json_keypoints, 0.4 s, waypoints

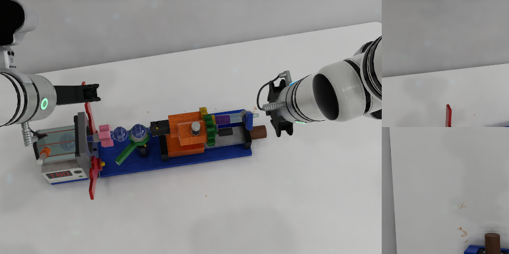R 445 -137 143, 43 0 -90, -90 0 -43, 0. L 474 161 222, 49 -28 -83, -16 -96 23, 0. Camera 110 55 785, 45 -7 -89, -15 -99 0
{"right": {"points": [394.1, -137.1, 251.6, 454.4, -136.5, 147.4, 436.4, -136.5, 138.9]}, "left": {"points": [415.3, 195.2, 321.0, 472.1, 151.5, 224.2, 475.3, 170.6, 219.5]}}

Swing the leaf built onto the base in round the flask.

{"right": {"points": [394.2, -136.9, 251.7, 454.5, -136.2, 147.5, 436.4, -136.3, 138.9]}, "left": {"points": [470.3, 222.0, 282.3, 535.2, 175.4, 192.3, 534.4, 193.8, 184.4]}}
